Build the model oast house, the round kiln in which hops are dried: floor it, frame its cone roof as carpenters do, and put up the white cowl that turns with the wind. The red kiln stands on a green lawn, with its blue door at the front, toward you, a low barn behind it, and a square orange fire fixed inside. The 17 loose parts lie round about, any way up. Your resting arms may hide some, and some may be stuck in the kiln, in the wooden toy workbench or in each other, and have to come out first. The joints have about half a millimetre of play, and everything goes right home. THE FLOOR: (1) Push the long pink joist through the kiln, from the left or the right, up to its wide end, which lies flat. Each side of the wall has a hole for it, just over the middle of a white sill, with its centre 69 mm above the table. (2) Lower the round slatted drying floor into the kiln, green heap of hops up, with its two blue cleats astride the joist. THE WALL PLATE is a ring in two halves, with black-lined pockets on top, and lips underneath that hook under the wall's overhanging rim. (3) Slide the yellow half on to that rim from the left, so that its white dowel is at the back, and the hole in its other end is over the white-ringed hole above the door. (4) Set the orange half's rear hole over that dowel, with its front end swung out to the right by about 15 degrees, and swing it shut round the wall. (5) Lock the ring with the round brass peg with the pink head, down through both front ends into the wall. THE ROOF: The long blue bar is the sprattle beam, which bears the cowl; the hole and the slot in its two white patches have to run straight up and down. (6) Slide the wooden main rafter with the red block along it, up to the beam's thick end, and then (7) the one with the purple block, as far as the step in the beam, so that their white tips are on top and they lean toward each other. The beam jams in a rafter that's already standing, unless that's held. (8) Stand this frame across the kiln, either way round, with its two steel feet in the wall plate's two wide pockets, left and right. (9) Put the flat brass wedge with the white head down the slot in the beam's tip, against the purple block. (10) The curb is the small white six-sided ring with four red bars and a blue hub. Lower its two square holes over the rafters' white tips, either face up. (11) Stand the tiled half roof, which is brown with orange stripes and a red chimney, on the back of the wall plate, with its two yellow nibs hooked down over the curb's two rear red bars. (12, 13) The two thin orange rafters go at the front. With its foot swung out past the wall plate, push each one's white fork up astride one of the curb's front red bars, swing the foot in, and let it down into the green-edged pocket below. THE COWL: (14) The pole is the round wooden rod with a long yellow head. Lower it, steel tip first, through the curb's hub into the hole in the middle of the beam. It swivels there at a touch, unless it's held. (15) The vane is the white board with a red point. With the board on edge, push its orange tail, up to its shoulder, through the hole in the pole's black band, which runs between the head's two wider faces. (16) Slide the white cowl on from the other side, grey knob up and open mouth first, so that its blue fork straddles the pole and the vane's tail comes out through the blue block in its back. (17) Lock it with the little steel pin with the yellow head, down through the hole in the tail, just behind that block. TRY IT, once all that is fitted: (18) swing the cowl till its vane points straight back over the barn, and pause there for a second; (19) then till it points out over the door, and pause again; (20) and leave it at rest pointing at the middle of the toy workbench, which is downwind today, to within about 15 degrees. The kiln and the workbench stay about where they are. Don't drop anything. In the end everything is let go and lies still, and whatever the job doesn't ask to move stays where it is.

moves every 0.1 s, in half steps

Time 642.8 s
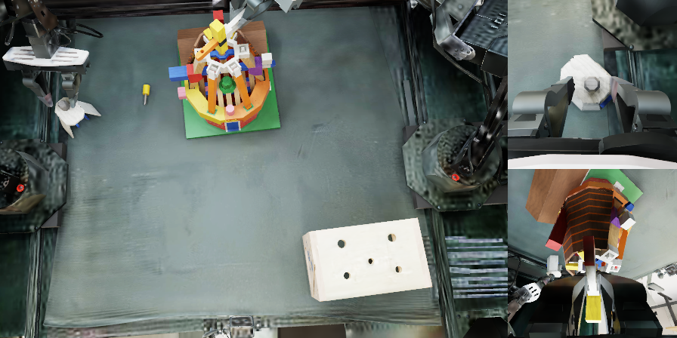C577 R493658350461587468433497574008 L400702330497587451400499505039

L500504498
hold
hold
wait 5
L500500500500500498460
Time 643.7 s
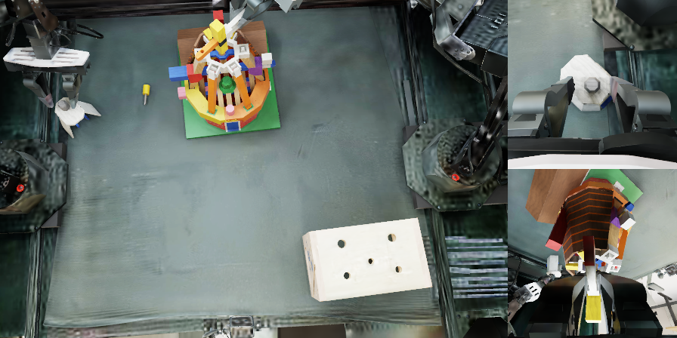C577 R493658350461587468433497574008 L400702330497587450400499505032

L502500500500500498460
L500500500500500500474
L500498500500500500483
L500498500500500500483
L500500500500498500483
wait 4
L500486500
